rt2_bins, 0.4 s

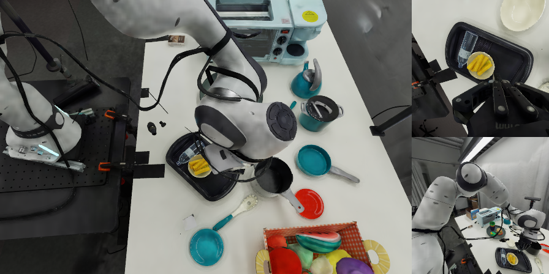R 509 -157 100, -27 12 -95, 86 -41 -30, 0. Camera 459 -379 747, 4 45 -89, 100 -8 0

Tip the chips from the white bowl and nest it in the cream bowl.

0 130 148 123 129 128 210 188
